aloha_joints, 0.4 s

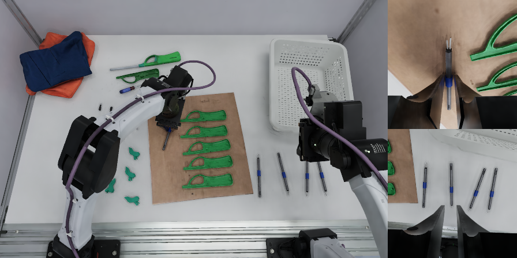R joints 4 65 62 -57 0 0, 245 -288 184, 49 3 -87, 7 -100 0, 19. L joints -32 129 100 -49 -5 -16, 381 75 17, 22 -5 -97, -26 -97 0, 10. Camera 10 10 870, 39 -2 -92, -1 -100 1
[-0.562, 2.244, 1.748, -0.851, -0.082, -0.286, 0.11, 0.078, 1.134, 1.080, -0.997, 0.008, -0.004, 0.21]

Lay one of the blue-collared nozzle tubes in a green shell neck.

[-0.559, 2.252, 1.945, -1.065, -0.008, 0.066, 0.00, 0.078, 1.134, 1.080, -0.997, 0.008, -0.004, 0.19]
